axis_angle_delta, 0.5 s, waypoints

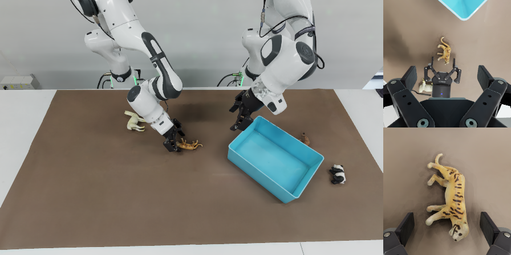R 514 -50 15, 12 51 -85, 98 -22 1, 88. L 549 143 233, -4 -42 -91, 99 -11 0, 87. Camera 1054 -41 883, -59 4 -81, 3 100 2

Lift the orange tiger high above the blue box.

right position: -0.1 0.0 0.0; rotation: 0.26 0.82 0.51 0.2; gripper: 4.7
left position: 0.0 0.0 0.0; rotation: 0.19 0.53 0.83 0.1
